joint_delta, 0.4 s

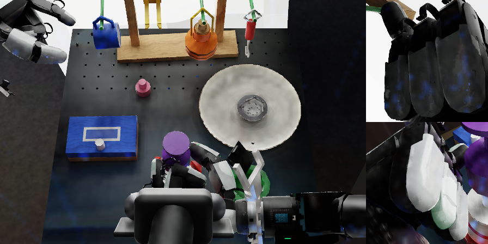R joints -44 -57 36 -49 36 -138, 325 15 159, 85 40 -33, 42 -91 -1, 43, tips 21 102 77, 25 36 85, 22 75 6, 41 72 -3, 58 70 -12. L joints 34 -59 105 51 -36 -63, 555 220 171, -5 -100 -6, 99 -5 -11, 66, tips 25 -117 80, 28 -28 89, 13 -78 8, 31 -76 -3, 47 -74 -13. Camera 3 0 859, 48 1 -87, 0 -100 -1

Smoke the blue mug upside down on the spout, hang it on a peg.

R479482513514502472486t500500500i500500500m500500500 L514438582538496420506t500501500i500499500m500500500l500500500
